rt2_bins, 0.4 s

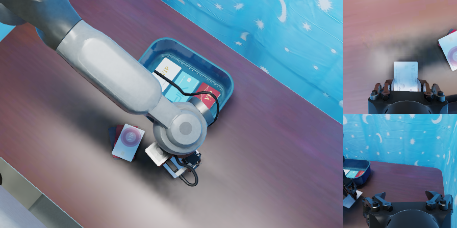R 295 -335 228, 78 22 -59, 27 -96 0, 89. L 361 -76 45, 1 -1 -100, 15 99 -1, 53. Camera 166 -211 1092, 24 20 -95, 64 -77 0

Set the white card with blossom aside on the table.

0 128 128 128 128 128 128 0 127 129 116 128 129 128 113
